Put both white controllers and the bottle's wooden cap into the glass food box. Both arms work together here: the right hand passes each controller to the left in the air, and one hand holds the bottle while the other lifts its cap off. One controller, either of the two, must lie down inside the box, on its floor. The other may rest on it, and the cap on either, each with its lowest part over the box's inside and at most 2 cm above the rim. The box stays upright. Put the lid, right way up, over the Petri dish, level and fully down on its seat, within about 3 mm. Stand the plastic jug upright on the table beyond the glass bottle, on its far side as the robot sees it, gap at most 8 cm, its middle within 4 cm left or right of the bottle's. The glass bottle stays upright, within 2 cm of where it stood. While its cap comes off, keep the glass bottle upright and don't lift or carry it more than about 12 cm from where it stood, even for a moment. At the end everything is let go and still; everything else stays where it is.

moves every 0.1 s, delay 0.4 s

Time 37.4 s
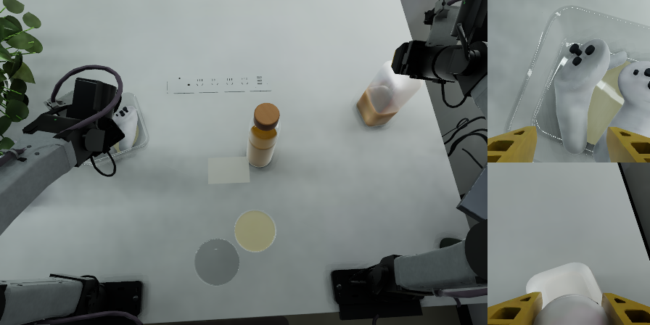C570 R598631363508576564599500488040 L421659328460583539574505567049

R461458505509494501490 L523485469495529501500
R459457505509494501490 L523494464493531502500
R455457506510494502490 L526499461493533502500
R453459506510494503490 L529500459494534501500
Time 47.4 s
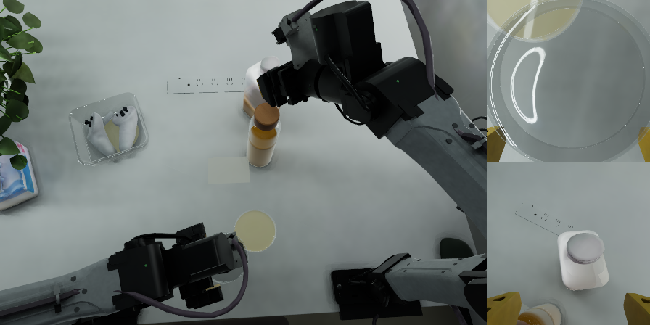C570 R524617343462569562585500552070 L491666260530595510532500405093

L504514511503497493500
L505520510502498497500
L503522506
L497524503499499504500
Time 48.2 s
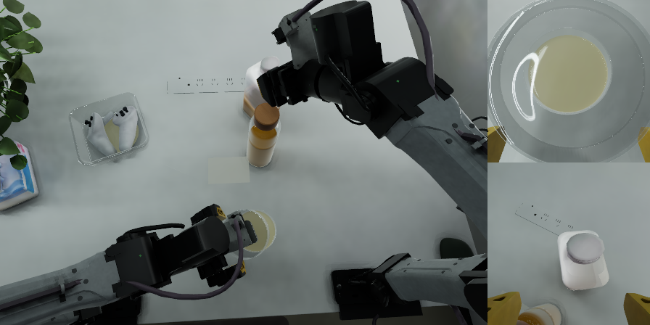C570 R524617343462569562585500552070 L502664271553581523539500408093

L492509500
L492509500
L493508501
L495505501
L498502501
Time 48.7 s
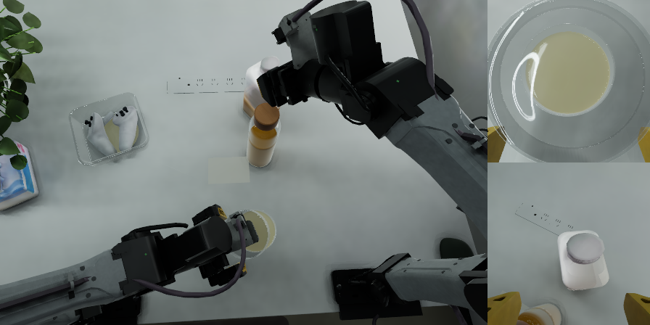C570 R524617343462569562585500552070 L502667271552582522539500408093

hold
hold
hold
L501502501
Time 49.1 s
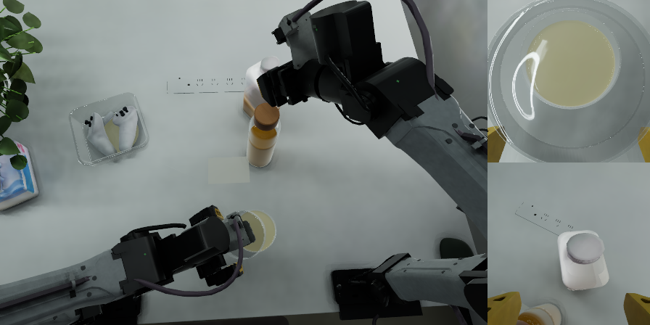C570 R524617343462569562585500552070 L500669271551583522540500408093

L502504502
L504510503
L506514504
L506515503
L506514502
L507509502
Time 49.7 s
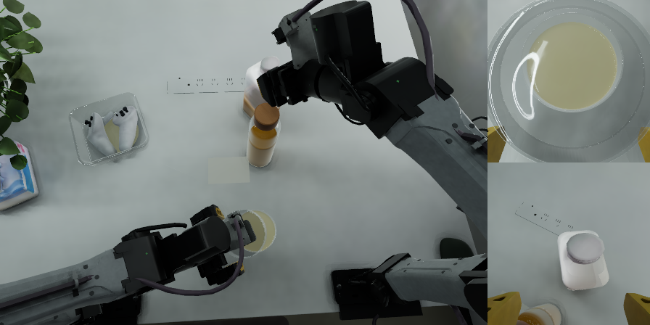C570 R524617343462569562585500552070 L501669272551583523540500409093

L507506502
L509501503
L512496504
L513493505
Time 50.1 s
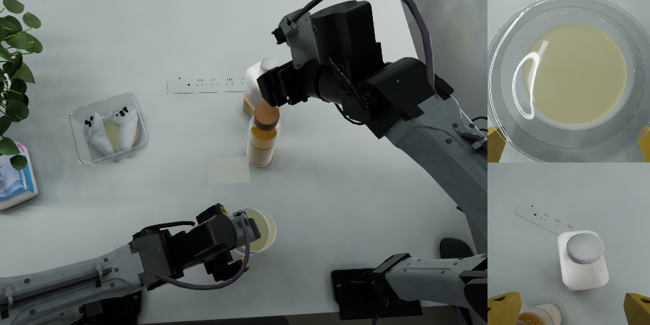C570 R524617343462569562585500552070 L504674273551583523541500409093

L514492505501501497500
L512492505501501497500
L511492504
L510492503
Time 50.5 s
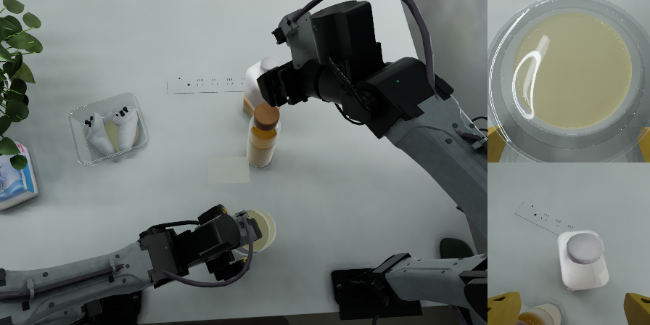C570 R524617343462569562585500552070 L504677273549585522541500409093

L510492503
L510492503
L510492503
L509492502
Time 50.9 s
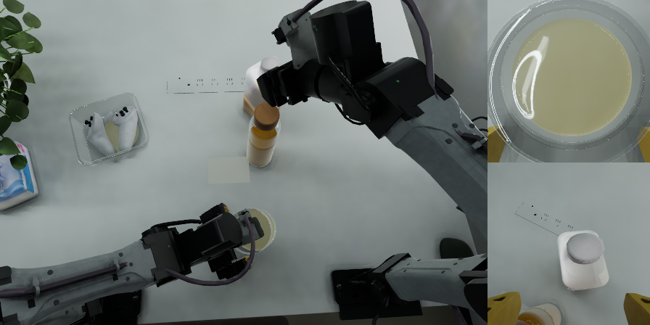C570 R524617343462569562585500552070 L505677274549584522541501409093

L506494501
L503497500
hold
hold
L500499499500500500514
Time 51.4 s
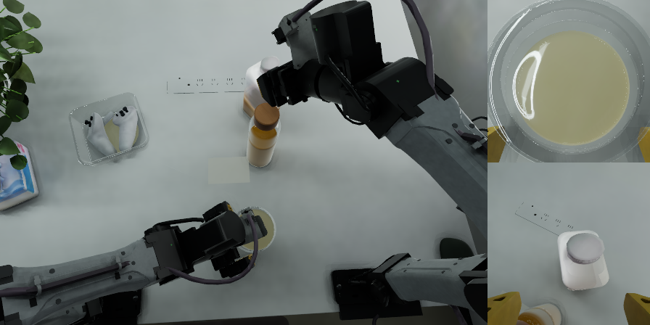C570 R524617343462569562585500552070 L507675275550583523540501409093

L500500499
L500499499
L500500499
hold
hold
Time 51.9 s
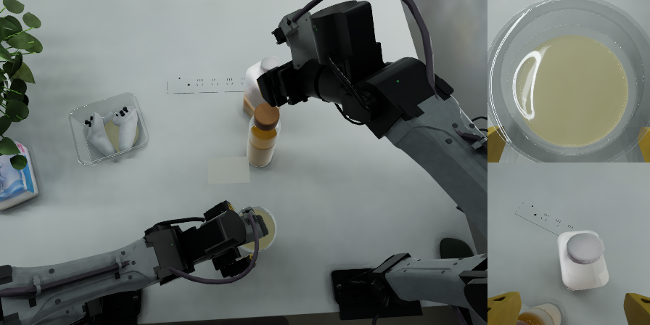C570 R524617343462569562585500552070 L507675275551583523540501409093

hold
hold
hold
R500498493500500499524 L495496498
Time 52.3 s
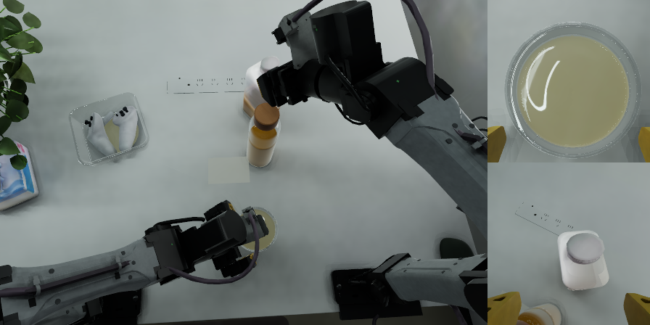C570 R524617343462569562585500552070 L507675275551583523540501409094

R500496485500501499524 L491491496
R502491465501504498511 L486482496499500501500
R505489449502506497500 L482476497500500500500
R510491446503509498500 L477473504498498504500
R516494452504511498500 L474470510496497506500
R521511461504512498500 L474468514495497507500
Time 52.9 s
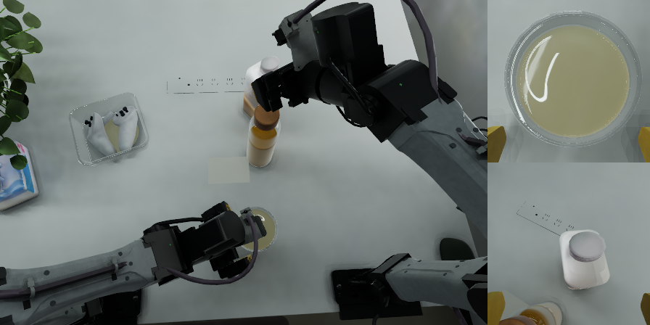C570 R524616342462568562585500553093 L506675274549584522540501409094

R523524466504512497500 L477466514495498506500
R525542471505512497500 L483460517497498505500
R525552474507511498500 L488455521499499504500
R527563478507511498500 L497447530503499501500
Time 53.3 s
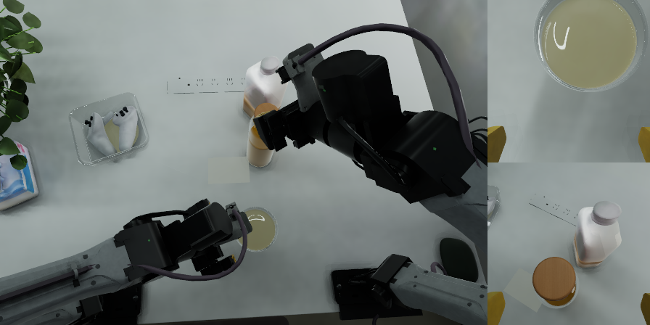C570 R525612321464566566586495552093 L494667274538591519544501410094

R528568481506511497500 L502445537506499501500
R524567487507512498500 L507447543508500501500
R520565491508514499500 L508450546510499501500
R510550497509516500500 L512452548511497500500
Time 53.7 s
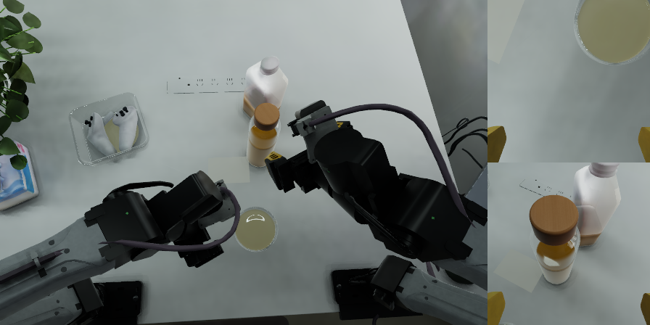C570 R532626309469562572588491546093 L487654280528595516549501413094

R505536502509518501500 L515453549510495499500
R491521509510520504500 L522460548508492495500
R482515513512521506500 L526467547506490493500
R476513512512521507500 L530477541503489490500
